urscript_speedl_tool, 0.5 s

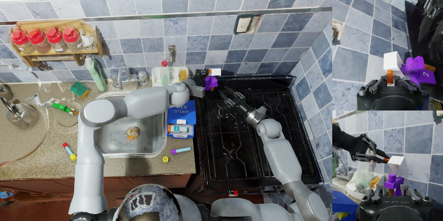R 273 987 589, -60 10 79, 80 0 60, 41. L 197 940 673, 57 42 71, 1 85 -52, 16. Camera 1143, -2 90 43, 100 2 0

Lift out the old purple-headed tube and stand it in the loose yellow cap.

speedl(in_tool([0.000, 0.000, 0.000, 0.00, 0.00, 0.00]), a=5) # right
rq_move(150) # right
speedl(in_tool([-0.013, -0.019, 0.020, 0.00, 0.00, 0.00]), a=5) # left
rq_move(255) # left
